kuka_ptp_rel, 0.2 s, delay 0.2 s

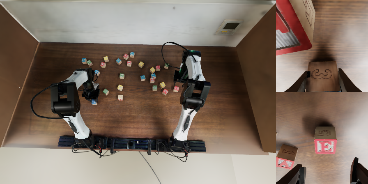R joints -8 131 113 -87 -2 7, 382 -296 77, -26 7 -96, -23 -97 -1, 55. L joints 4 114 71 -67 -1 3, 263 269 21, -36 -1 -93, 5 -100 -1, 30. Camera -9 -43 933, 36 2 -93, 4 -100 0

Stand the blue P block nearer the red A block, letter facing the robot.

R: GRIP(55.8)
L: PTP_REL {A1 -1.85, A2 -7.83, A3 -2.18, A4 -0.69, A5 0.49, A6 -1.85}
L: GRIP(19.2)
